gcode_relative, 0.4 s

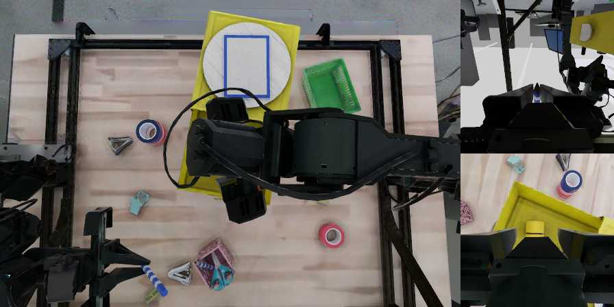R 22 20 249, -1 45 -89, 98 20 9, 57. L -156 147 253, -1 -100 0, 100 -1 -1, 9. Camera 1 3 699, 8 -2 -100, 0 -100 2

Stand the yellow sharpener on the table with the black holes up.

T1 G91 G1 X1.3 Y-2.7 Z-0.3 A-0.8 B2.0 C-1.3 S57.6
T2 G91 G1 X0.0 Y0.0 Z0.0 A0.0 B0.0 C0.0 S0.0
